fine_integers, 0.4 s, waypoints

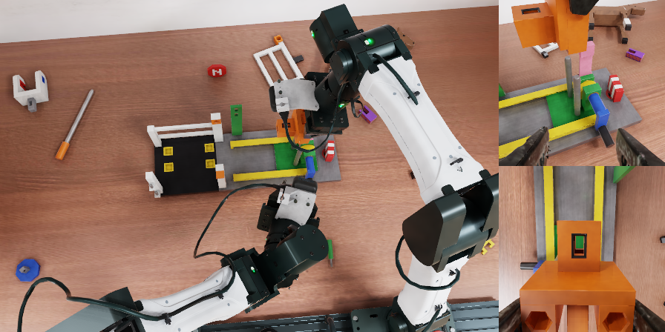R 381 -83 205, 5 27 -96, 100 2 6, 58. L 258 -52 160, 86 -32 -40, -34 -94 0, 40. Camera 49 61 910, 33 -4 -94, -8 -100 1
38053,-8323,20519,-20736,-21247,-3438,5796,25772,-5212,16046,24400,-4298,15987,4019

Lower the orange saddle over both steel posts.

37769,-8277,17367,-20617,-20984,-2789,4400,25778,-5201,16051,24402,-4293,15994,4000
